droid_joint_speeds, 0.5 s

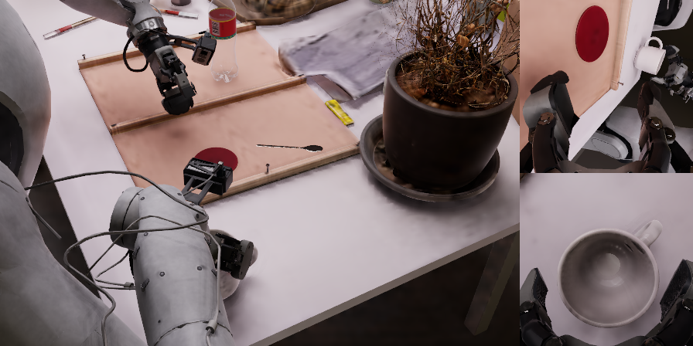R joints -37 -41 2 -126 -38 37 46, 308 -42 77, 42 40 -81, 69 -73 -1, 120. L joints 28 -31 -1 -55 -56 -29 -68, 412 328 95, 12 -83 -55, 8 -54 84, 65. Camera 79 -659 842, 33 66 -67, 89 -45 0

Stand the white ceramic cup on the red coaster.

[0.00, 0.00, 0.00, 0.00, 0.00, 0.00, 0.00, 0.00, 0.03, 0.14, -0.20, 0.06, -0.03, 0.01, -0.28, 0.00]
